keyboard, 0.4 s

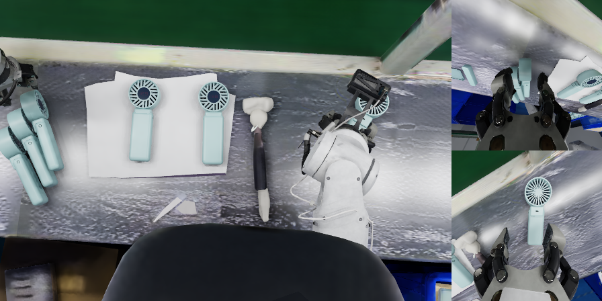R 249 953 217, 28 83 48, 87 -1 -50, 73. L -411 933 287, -1 100 2, 94 0 35, 48. Camera 1029, 0 99 17, 100 0 0

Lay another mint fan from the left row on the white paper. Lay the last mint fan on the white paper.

R> d15 f8 s4 e1 x1 L> x1
